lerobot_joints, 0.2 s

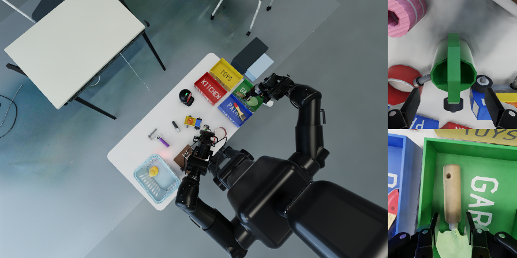R joints 78 -43 -61 55 122 -20 -28, 351 -461 46, 16 10 -98, 15 -99 -7, 39. L joints -92 3 23 -78 63 -38 11, 350 0 105, 13 -22 -97, 87 50 0, 83. Camera 385 66 1047, 7 -7 -100, -71 -71 0
{"right_j1.pos": 77.6, "right_j2.pos": -42.7, "right_j3.pos": -60.9, "right_j4.pos": 55.3, "right_j5.pos": 121.7, "right_j6.pos": -19.9, "right_j7.pos": -28.5, "right_grip.pos": 44, "left_j1.pos": -91.9, "left_j2.pos": 2.6, "left_j3.pos": 22.9, "left_j4.pos": -77.9, "left_j5.pos": 62.6, "left_j6.pos": -38.3, "left_j7.pos": 11.1, "left_grip.pos": 95}

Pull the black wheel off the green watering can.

{"right_j1.pos": 77.5, "right_j2.pos": -42.8, "right_j3.pos": -60.8, "right_j4.pos": 55.6, "right_j5.pos": 121.8, "right_j6.pos": -19.8, "right_j7.pos": -28.2, "right_grip.pos": 45, "left_j1.pos": -91.9, "left_j2.pos": 2.6, "left_j3.pos": 22.9, "left_j4.pos": -77.9, "left_j5.pos": 62.6, "left_j6.pos": -38.3, "left_j7.pos": 11.1, "left_grip.pos": 96}
